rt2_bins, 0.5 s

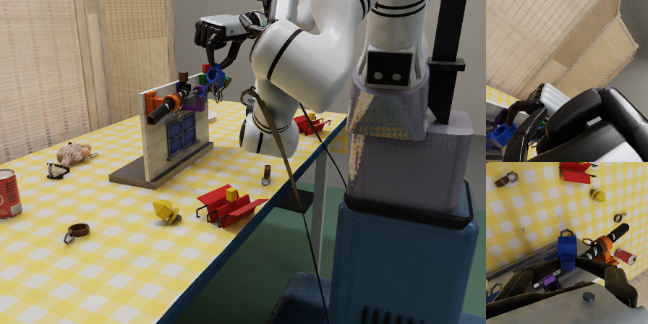R 371 36 257, 8 43 -90, 24 87 43, 16, tips -7 80 131, -5 120 138, -14 89 85, -32 88 81, -51 93 79. L 282 54 381, 89 -45 8, -38 -64 66, 45, tips 13 63 135, 15 129 142, 20 86 84, 37 87 77, 55 94 72. Camera -49 878 391, 36 -86 -35, -92 -39 0

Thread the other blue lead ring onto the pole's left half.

0 136 138 111 81 106 155 255 128 128 128 128 128 128 128 128 128 128 128 128 128 128 128 128 128 128 128 128 128 130 128 128 128 128 128 128 128 128 128 128 128 128 128 128 128
